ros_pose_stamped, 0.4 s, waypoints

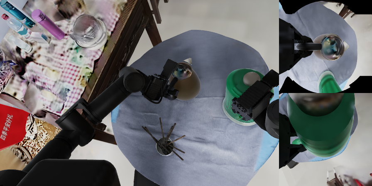R 362 -335 214, 6 1 -100, -69 -72 -5, 26. L 490 -49 148, 29 -16 -94, -50 -87 0, 24. Camera 149 -210 1062, 32 33 -89, 10 -95 -31
right_pose: {position: {x: 0.3617, y: -0.3349, z: 0.2137}, orientation: {x: -0.928, y: 0.371, z: -0.027, w: 0.018}}
right_gripper: {position: 0.0257}
left_pose: {position: {x: 0.4897, y: -0.0491, z: 0.1483}, orientation: {x: 0.952, y: -0.256, z: 0.163, w: 0.042}}
left_gripper: {position: 0.0240}

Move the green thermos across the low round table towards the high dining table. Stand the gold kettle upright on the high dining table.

right_pose: {position: {x: 0.3679, y: -0.3188, z: 0.2210}, orientation: {x: -0.932, y: 0.362, z: -0.030, w: 0.021}}
right_gripper: {position: 0.0000}
left_pose: {position: {x: 0.4789, y: 0.0177, z: 0.2226}, orientation: {x: 0.960, y: -0.220, z: 0.167, w: 0.040}}
left_gripper: {position: 0.0000}
